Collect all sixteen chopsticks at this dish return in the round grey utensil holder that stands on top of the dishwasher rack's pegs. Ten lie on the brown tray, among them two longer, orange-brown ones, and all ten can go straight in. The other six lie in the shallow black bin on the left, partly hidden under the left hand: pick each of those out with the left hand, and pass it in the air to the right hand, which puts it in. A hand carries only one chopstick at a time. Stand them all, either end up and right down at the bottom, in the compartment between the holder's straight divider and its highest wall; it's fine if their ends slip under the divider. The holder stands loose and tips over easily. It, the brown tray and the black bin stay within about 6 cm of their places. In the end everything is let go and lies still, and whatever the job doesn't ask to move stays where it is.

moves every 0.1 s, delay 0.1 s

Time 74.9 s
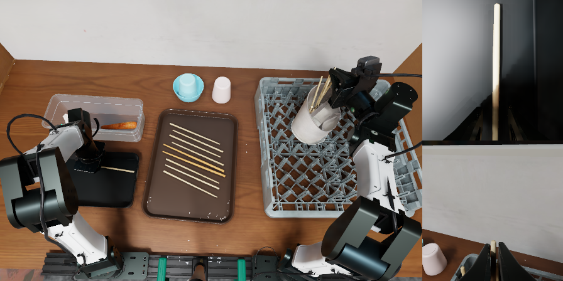C564 R585637373465510593594503534005 L409717331487599501515501599019

R498516493 L502505496
R498508495499499500514 L502505496498500499481
R498503496500499500508 L502505496498500499481
R498499497 L502499497500500500495
R498499498 L501493498502500501500
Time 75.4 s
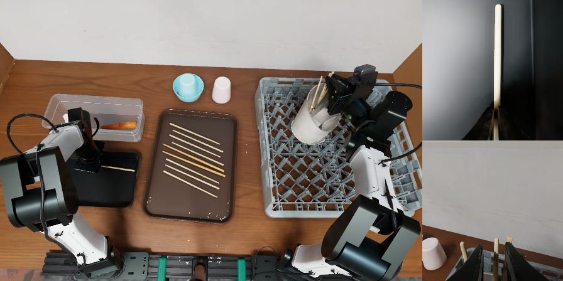C564 R585642371465510593594503535014 L409717332487599501514500599003

R499495497 L500476502508500502500
R499491497 L498459507514500504500
R500482495 L502434515524504506498
R500472494 L507417522531508508498
R498452491503499499500 L525428520531520507498
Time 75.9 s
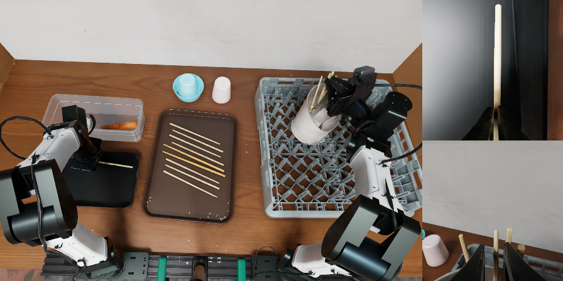C564 R586643371465513593594507535013 L408706334483598514515488598003

R494437488506499497500 L544446516528532506498
R474444481508496497500 L558463509523540505498
R456460476509493498500 L562468508522543505498
R443481474506491500500 L564466509523544505498
R436499475503490503500 L565465508524544506498
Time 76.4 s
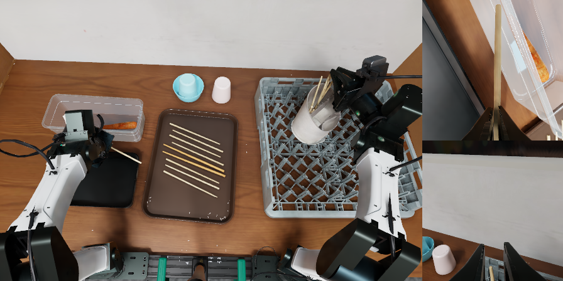C564 R579628365462508592592502538013 L425689341489584553550458576003

R439507476502490504517 L566465507526544507498
R442508476502491504517 L567466505527544507498
R443509476502492504509 L567467503528543507498
R444510476502492504500 L568468502529542507498
R446513477502492505500 L569469500531541507498
